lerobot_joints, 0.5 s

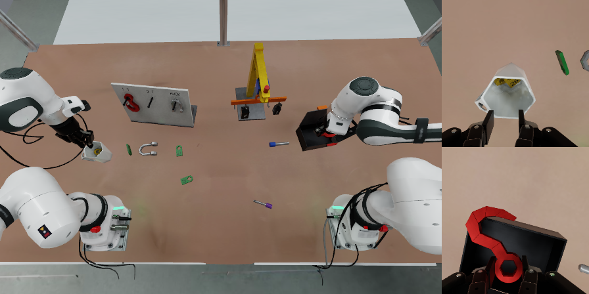R joints -91 51 100 -159 -72 118 -137, 335 -436 94, 3 -9 -100, -43 90 -9, 37. L joints -47 -55 61 -162 48 103 -25, 258 590 153, -22 1 -98, -5 -100 0, 35. Camera -53 19 935, 36 1 -93, -1 -100 -1
{"right_j1.pos": -90.9, "right_j2.pos": 51.1, "right_j3.pos": 99.9, "right_j4.pos": -159.1, "right_j5.pos": -71.6, "right_j6.pos": 118.3, "right_j7.pos": -137.3, "right_grip.pos": 42, "left_j1.pos": -47.1, "left_j2.pos": -55.2, "left_j3.pos": 61.0, "left_j4.pos": -162.1, "left_j5.pos": 47.5, "left_j6.pos": 103.3, "left_j7.pos": -25.1, "left_grip.pos": 40}

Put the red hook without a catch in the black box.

{"right_j1.pos": -92.0, "right_j2.pos": 52.8, "right_j3.pos": 99.3, "right_j4.pos": -157.5, "right_j5.pos": -73.9, "right_j6.pos": 121.0, "right_j7.pos": -138.7, "right_grip.pos": 0, "left_j1.pos": -47.1, "left_j2.pos": -55.2, "left_j3.pos": 61.0, "left_j4.pos": -162.1, "left_j5.pos": 47.5, "left_j6.pos": 103.3, "left_j7.pos": -25.1, "left_grip.pos": 40}
